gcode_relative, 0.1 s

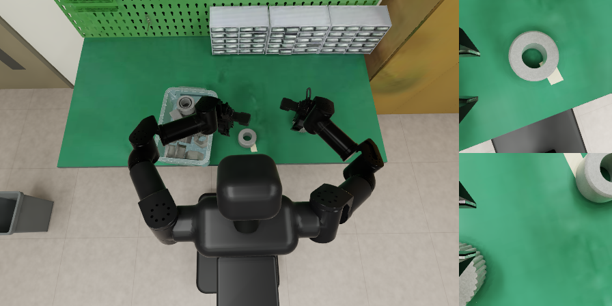R 492 -308 112, 5 15 -99, 95 -32 0, 48. L 454 34 152, -6 -21 -98, -94 34 -1, 45. Camera -34 40 1261, 32 0 -95, -3 -100 -1

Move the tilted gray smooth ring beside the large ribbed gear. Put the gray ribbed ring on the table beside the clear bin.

T1 G91 G1 X-2.7 Y13.3 Z0.4 A0.2 B-0.3 C0.7 S49.2
T2 G91 G1 X2.4 Y11.2 Z8.4 A0.7 B-0.5 C1.6 S45.8
